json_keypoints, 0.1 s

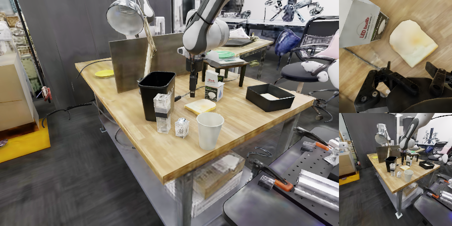R 627 0 74, 6 -5 -100, -70 71 -8, 89. Camera 9 565 444, 71 -49 -50, -58 -82 -3
{"arm": {"points": [620.3, 6.7, 193.3, 665.2, -38.4, 77.9, 589.4, 39.2, 69.4]}}

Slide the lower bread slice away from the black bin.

{"arm": {"points": [620.7, 6.5, 188.7, 664.3, -35.5, 71.7, 595.8, 48.9, 66.5]}}
